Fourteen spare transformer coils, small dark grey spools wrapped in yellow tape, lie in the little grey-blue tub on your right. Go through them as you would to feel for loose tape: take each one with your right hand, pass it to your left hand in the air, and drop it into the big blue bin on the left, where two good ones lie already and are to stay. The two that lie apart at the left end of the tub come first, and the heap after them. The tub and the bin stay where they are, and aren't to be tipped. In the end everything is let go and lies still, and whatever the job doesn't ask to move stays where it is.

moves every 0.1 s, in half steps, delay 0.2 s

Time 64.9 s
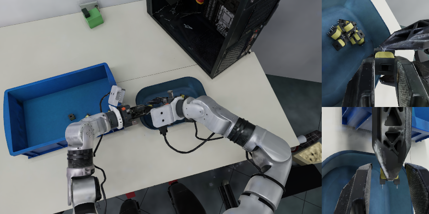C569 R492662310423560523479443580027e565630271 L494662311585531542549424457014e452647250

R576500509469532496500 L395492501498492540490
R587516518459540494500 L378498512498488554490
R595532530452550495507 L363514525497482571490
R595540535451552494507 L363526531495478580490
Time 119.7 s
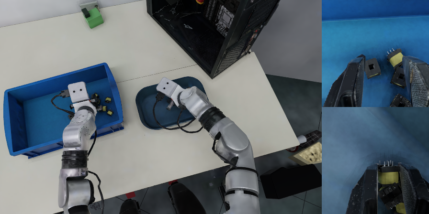C569 R508691332464586535551487585015e544636277 L438680328478563574596502527032e449646249

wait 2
R502486496501498501490 L509476492500508492500
R503472494504494502490 L518452484501516483500
R496442484511478506490 L560430464499538460500
R493422477518466508490 L600422449498556442500
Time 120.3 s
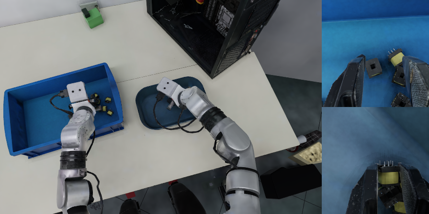C569 R509690332464586535550486585015e545635277 L438679328478563574596501527032e449646249

R473416462529444514490 L632432436499566431500
R457424453537430517490 L643446434499568425500
R435432438544420519490 L649456434499570425500
R425434430547418519490 L642456435499568425500
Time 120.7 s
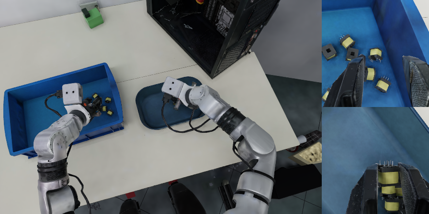C569 R509677328452579537532477592015e557630275 L453666318524564573595469496032e441643244

R424442426543424517490 L632468449499562431500
R428444430539432516490 L622478461497554438500
R441456448529450511490 L591490484498538456500
R456468464521466508490 L561496501500524470500
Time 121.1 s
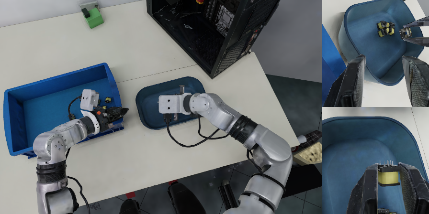C569 R498667316428564527493455589015e564630271 L477660308573543553565433464032e441643244

R475482482513482505490 L531500507499512484500
R486488491506492503490 L513500505499504493500
R496492498 L503498503
R497494500 L504494502
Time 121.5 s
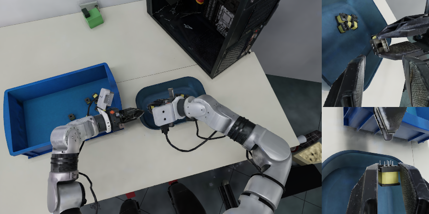C569 R491663310421558520479445581015e564630271 L487660307586531541548424457032e445644247

R499494501 L504494502
R499494501 L504494502
R499494501 L504494502
R499494501 L501494501
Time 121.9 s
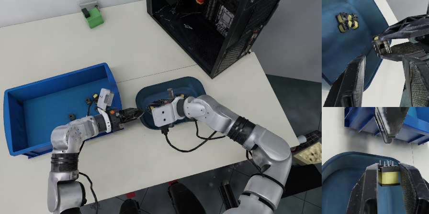C569 R491663310421558519479445580015e564630271 L487660307586531541548424457032e445643247

R499496501 L501494501
hold
hold
hold
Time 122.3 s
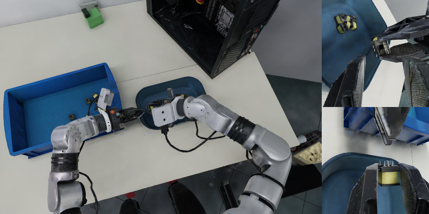C569 R491662310421558520479444580015e564630271 L487660307586530541547423457032e445643247

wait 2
L514508506
L526514514
L530516518
L526518517
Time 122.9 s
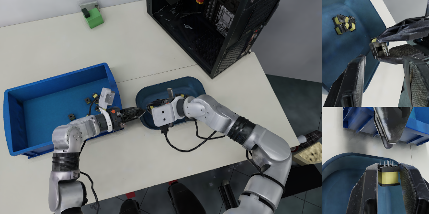C569 R491662310421558520479444580015e564630271 L489660308587529541546423456032e446644248

L516516512
L512512508
L504510504
L503508503
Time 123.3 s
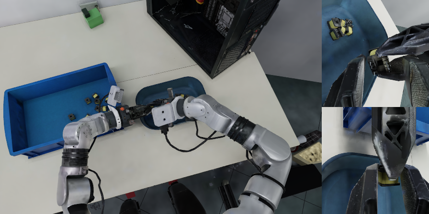C569 R491662310421558520479444580015e564630271 L494662310587529541546422457032e450644250

L501506501501500501467
L501504501501500501467
L501504501501500501481
L503502500501502501486
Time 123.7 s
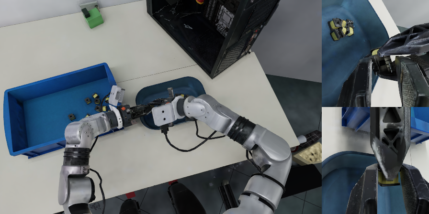C569 R491662311421558521479444580015e564630271 L494662311586529541546423457017e450644251

L503502500501502501486
L503502500501500501486
hold
hold
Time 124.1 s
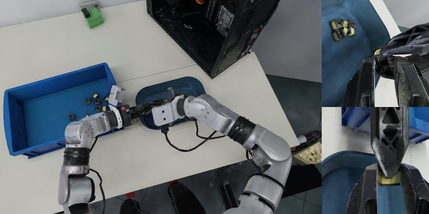C569 R491662311421558521479444580015e564630271 L494662311586529541547423456014e450644251

hold
hold
R497500497500498500514
R499498499500498500513
R507494496499502501511 L490498495
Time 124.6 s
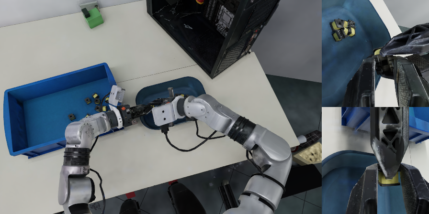C569 R491662311421558521479444580016e564629271 L494663311586530541547424456014e450644251

R522492504499508499500 L476494492499498501490
R545490510490526498500 L444486492497490508490
R566492521482544495500 L415480496496482517490
R574508533471566494500 L385476513496468531490
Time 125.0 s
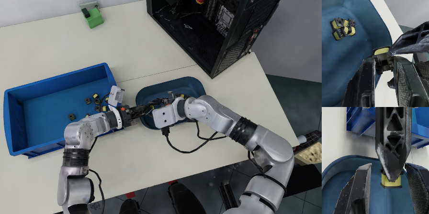C569 R492661309421558519479445580028e565629271 L492662311585531542549424456014e449644250

R572526543464580493500 L366476531494458541490
R569542551461588490507 L361480546493446552490
R573546556459590488507 L356494553490438560490
R573550556461590490500 L373530545489432565490
